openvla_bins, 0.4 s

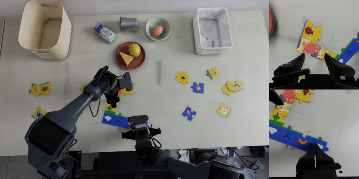R 23 170 801, -6 -18 98, 99 -11 4, 0. L -101 15 818, -2 23 97, 20 95 -23, 67. Camera 834, 0 -21 -98

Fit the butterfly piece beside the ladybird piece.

128 128 128 128 128 128 0 92 138 125 128 115 70 172
